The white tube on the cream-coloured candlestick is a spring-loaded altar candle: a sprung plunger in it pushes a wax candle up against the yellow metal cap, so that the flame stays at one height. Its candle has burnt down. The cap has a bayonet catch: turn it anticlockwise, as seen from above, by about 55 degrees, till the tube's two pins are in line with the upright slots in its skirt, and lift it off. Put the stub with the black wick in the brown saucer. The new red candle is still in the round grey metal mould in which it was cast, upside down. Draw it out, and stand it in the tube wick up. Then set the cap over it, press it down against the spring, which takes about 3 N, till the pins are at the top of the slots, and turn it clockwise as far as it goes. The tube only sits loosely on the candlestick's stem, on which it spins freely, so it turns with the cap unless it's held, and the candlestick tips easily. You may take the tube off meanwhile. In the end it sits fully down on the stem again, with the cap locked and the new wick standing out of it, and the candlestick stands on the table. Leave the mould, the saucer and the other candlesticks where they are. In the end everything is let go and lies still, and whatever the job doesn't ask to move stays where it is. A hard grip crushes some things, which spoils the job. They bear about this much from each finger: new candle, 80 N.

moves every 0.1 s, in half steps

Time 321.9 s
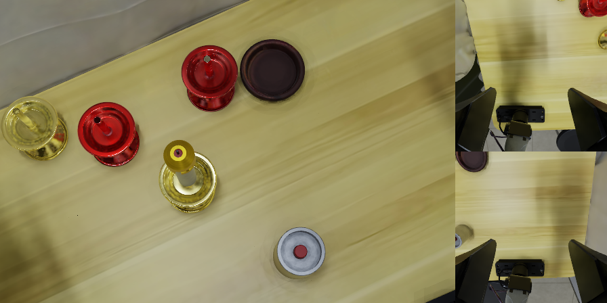C576 R571658326482587546592499538087 L430660263482589543593500537087

R488502497500498500467 L505506503503504499463
R475504491502494501467 L510510506507510497463
R447508484501488503479 L519520514515518495477
R428510477505486503500 L529518518526528492500
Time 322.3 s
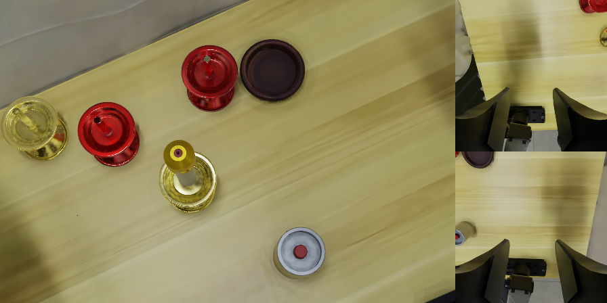C576 R565661324479588542590500543055 L431666264486590542594499534051

R439500481507490504500 L526504518529526494500
R440496479511492505500 L529498525534530495500
R439492481513492506500 L533500534536534494500
R438494478513492506500 L531508533532532494500
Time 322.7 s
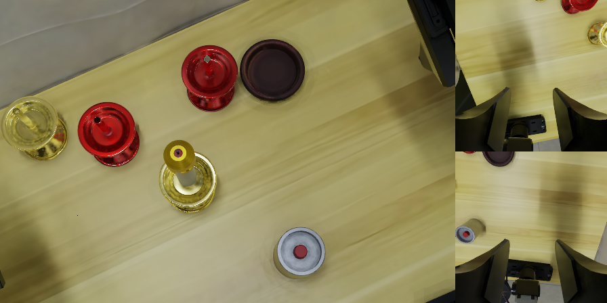C576 R554663320475588540586501551055 L435670265495585552597492522051

R433496480512490507500 L533508534533534492500
R432496481512490507500 L535504538537536493500
R437494485512492507500 L533502534536534491500
R431494483512492507500 L533498534537534493500
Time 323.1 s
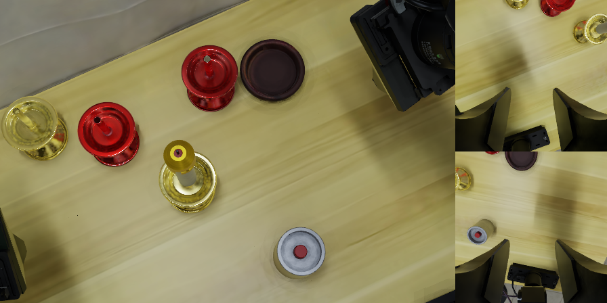C576 R542665316469587540581501559055 L440677268508580560599486507051

R428498484512492507500 L532498539540536492500
R434500485510492506500 L530498535537534493500
R430504488507490507500 L530498535539534494500
R424506491507490507500 L534494537542536493500
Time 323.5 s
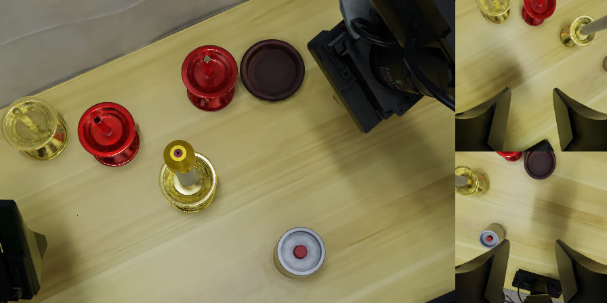C576 R532665311464584539575502566055 L444682271521572566598480491051

R425510492507490504500 L531492533539534494500
R420512488507490504500 L533492534540534492500
R419510487509490505500 L534492537542536493500
R426508490507492507500 L532492532539534494500
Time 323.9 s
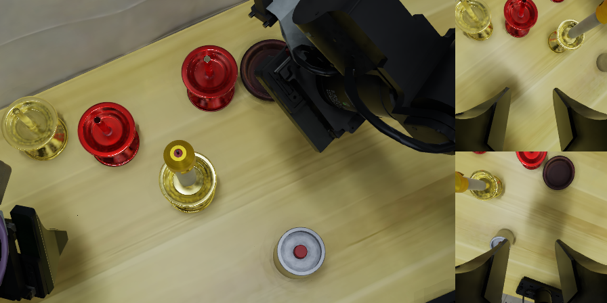C576 R519668307459584537569502572055 L449688274534564569594477475051

R422506490507490507500 L532492532542536493500
R419506490507490507500 L534490533545536492500
R422504490507490507500 L532490529542534493500
R416498488509488508500 L533488530542536493500
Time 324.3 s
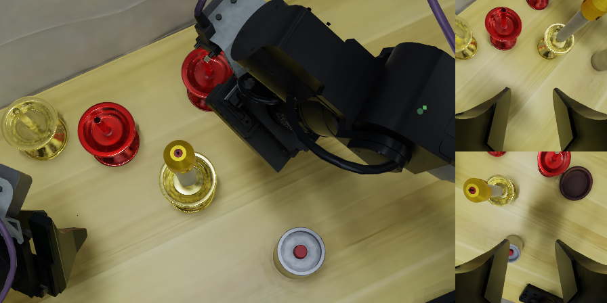C576 R509673303457584533563501578055 L453692277547553570588476460051

R410490489512488512500 L534488533545538492500
R416484491510488513500 L531494531539534494500
R415492490510488513500 L535506531539538491500
R415498490509488512500 L538508533543542491500
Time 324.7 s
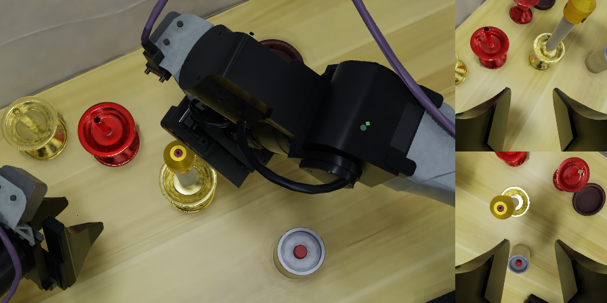C576 R497675300453583531557501582054 L458696281560542569580478444051

R419508490509490512500 L543514533547546489500
R427516493509492512500 L546514533550548488500
R443516498508494510500 L552512534551548489500
R455518501506498509500 L555504534553546490500
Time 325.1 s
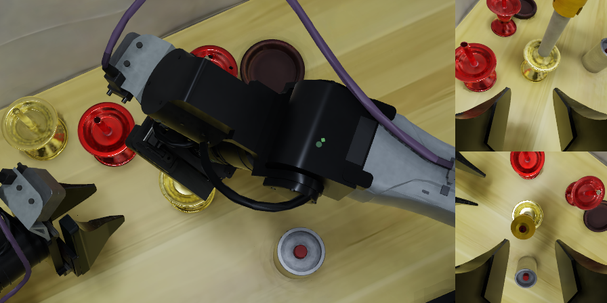C576 R489678297449580530552502585054 L464705286574528561567480428051

R468518502506498506500 L545492526546536493500
R477514502505500503500 L544486520542530493500
R482506503505500503500 L540484515535526493500
R483500504505500503500 L537492513528522493500
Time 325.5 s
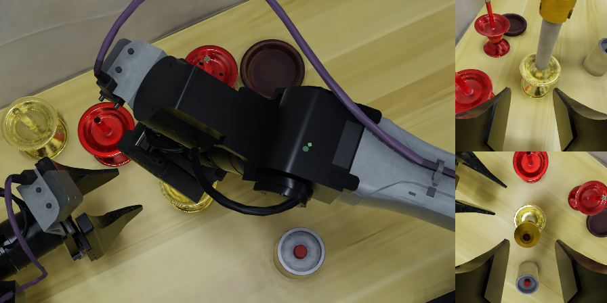C576 R487680297448580530552502586054 L469707290582516555556490418051

R486502503 L532498508520520494500
R486504503 L527496505518516494500
R486504503 L522494502515514495500
R489504503 L521496501514512497500
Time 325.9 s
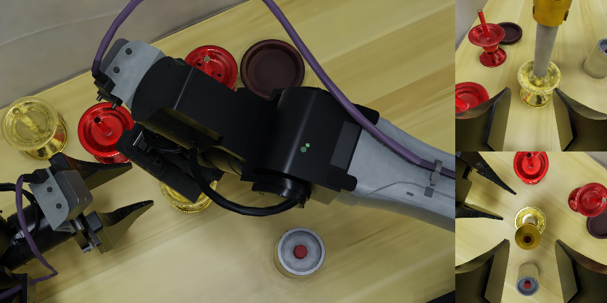C576 R486680297447579530552502586054 L473708292585511551552495415051

R492502502 L521500501512512496500
R494498501 L522504499509512496500
R498498503 L522504499509512496500
L515498498508510498500
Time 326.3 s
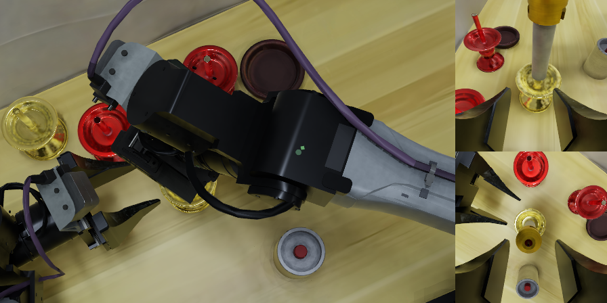C576 R485680298447579531552501586054 L475709293587509548549497413051

L511494497507508497500
L508494498506506499500
L507496497503506499500
L507498497
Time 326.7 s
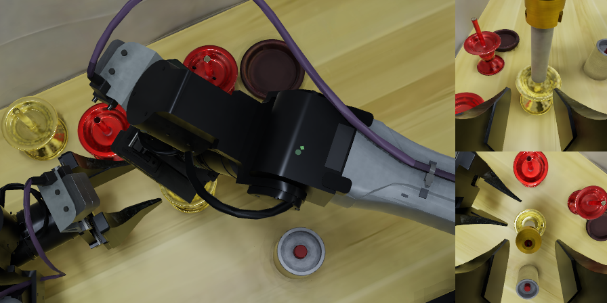C576 R485680298447579531552501586054 L475709293588507548548498412051

L507500497
L507500497
L504498500
L502496501
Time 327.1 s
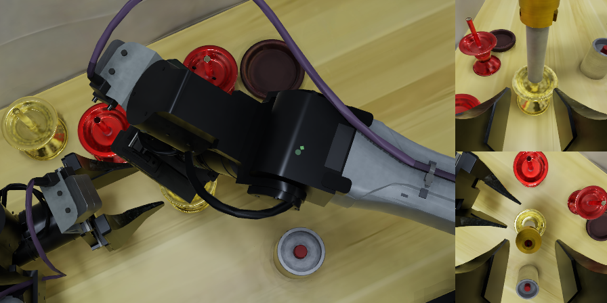C576 R485680298447579531552501586054 L476709292589507546546498411051

L501496503
L500496504
L500496504
L500496504
hold
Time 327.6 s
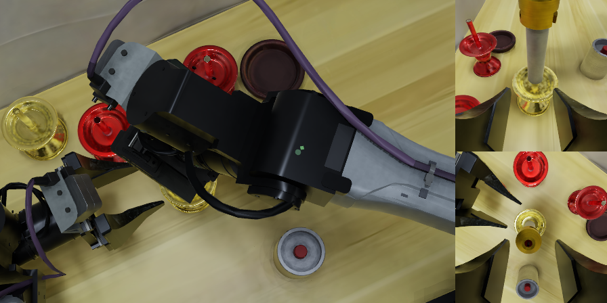C576 R485680298447579531552501586054 L476709292589507546546498411051

hold
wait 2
R499506497 L506500501501500498500
R497510493 L514498504502500497500
R497522493 L526496507503498495500
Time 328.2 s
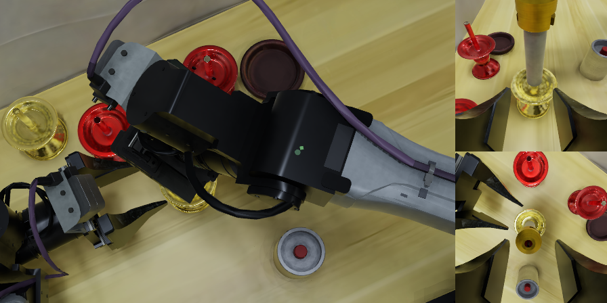C576 R485681298447579531552501586054 L478709292590506544544499410051

R497534493 L536494510504498490500
R497538493 L536492518504494490500
R496530495 L529492522504492490500
R493514496503500507500 L514488523505490491500
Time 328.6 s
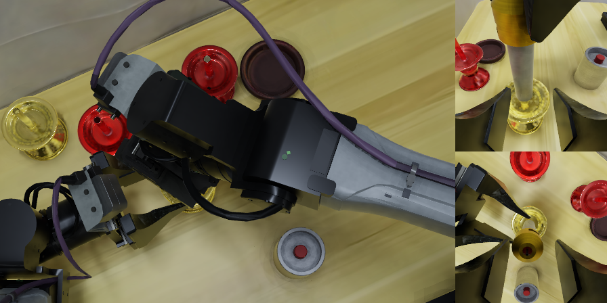C576 R485689297450581530552500586054 L485709293591502541541498409051

R493502496503500507500 L509486524507490493500
R494492494503500507500 L508488521504490493500
R496488495503500507500 L509490520504492493500
R499490494503500507500 L509492520504492493500
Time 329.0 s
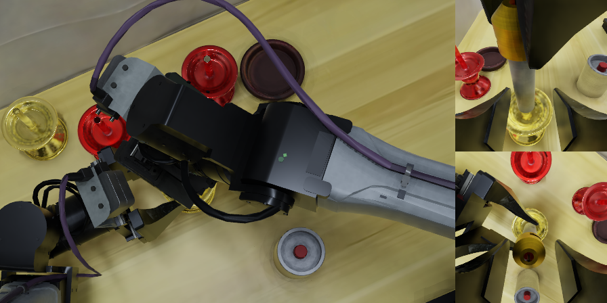C576 R485690297449580531552500586054 L487708294591499542542499409051

R500492496 L508494521502492492500
R501490494 L509496520501490494500
R500484496 L504492517501490494500
R501484494 L499492513502490497500
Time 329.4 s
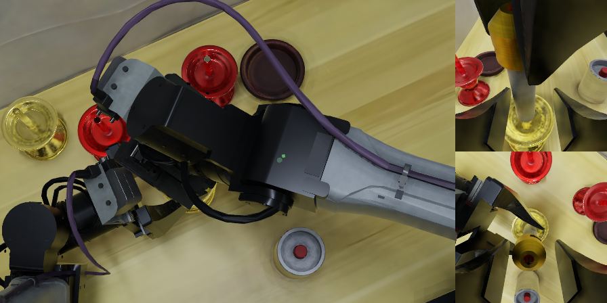C576 R484691297449580531552500586054 L490708296591496542542499409051

R501484494 L494494513501490498500
R503484495 L493498512499492497500
R502482497 L493498512499492497500
R503482499 L493498512499492497500
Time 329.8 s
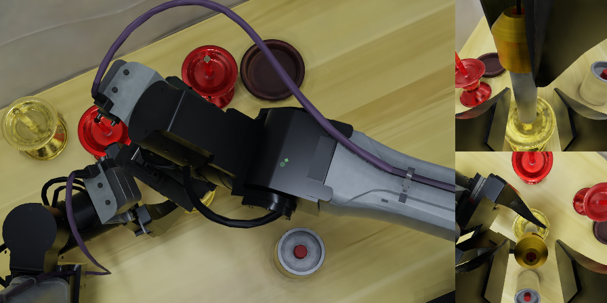C576 R485690297448579531551500586054 L490708296590496543543499410051

R500488500 L495500509498494499500
L496500507
L496500502
R500504500
